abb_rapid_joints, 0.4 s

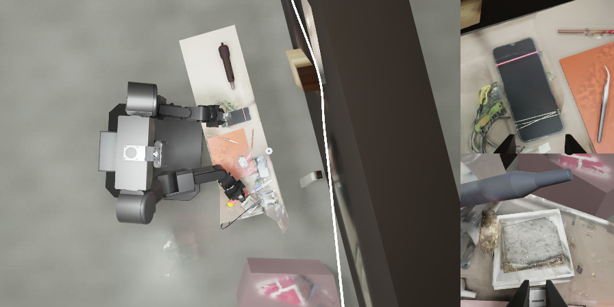R joints -10 -11 9 -65 -14 -58 10, 548 -214 44, 55 -59 -59, -74 -67 -1, 10. L joints -14 -1 -6 119 -2 5 -69, 428 182 171, 58 0 -81, 0 -100 0, 31. Torso joints 20. Base. Camera 413 13 2005, 3 0 -100, 100 5 3
T_ROB_R: MoveAbsJ [-9.8,-10.8,8.9,-65.3,-13.6,-57.7,9.9], vmax, fine, tool0;
T_ROB_R: g_MoveTo 10.4;
T_ROB_L: MoveAbsJ [-14.2,-1.2,-5.5,119.2,-1.7,5.4,-69.4], vmax, fine, tool0;
T_ROB_L: g_MoveTo 31.1;
Set_torso [20.0];
Set_base [0.0,0.0,0.0];

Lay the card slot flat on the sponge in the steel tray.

T_ROB_R: MoveAbsJ [-10.1,-10.5,8.9,-65.3,-13.6,-57.7,9.7], vmax, fine, tool0;
T_ROB_R: g_MoveTo 5.7;
T_ROB_L: g_MoveTo 32.0;
Set_base [-0.1,0.0,0.0];
